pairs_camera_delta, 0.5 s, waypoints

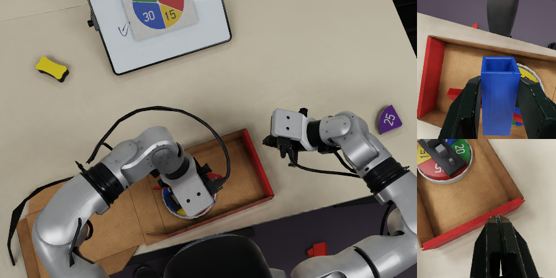R 119 6 870, -72 14 68, 9 -95 29, 0. L -14 103 807, 39 55 74, -84 55 3, 30. Camera 929, 0 -31 -95

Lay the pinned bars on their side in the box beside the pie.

R: position x=+34 y=-29 z=-14 rotation rx=+0.3 ry=-2.9 rz=+18.5 | L: position x=+61 y=-6 z=+38 rotation rx=+20.0 ry=-10.8 rz=+25.7 grip=-10
